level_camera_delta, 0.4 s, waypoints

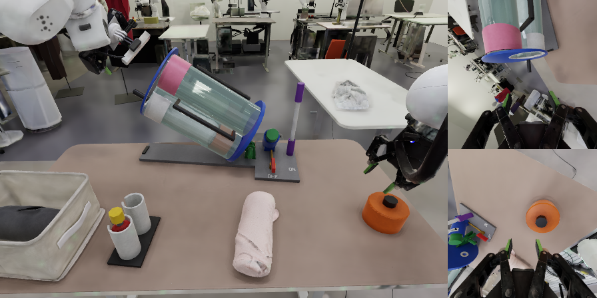R 384 432 480, -22 96 17, 45 25 -86, 60. L -287 173 684, -5 72 70, -45 60 -66, 86. Camera 568, -1 57 82, 100 2 0

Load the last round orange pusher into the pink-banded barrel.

R545508484485469472499 L500500500500500500501
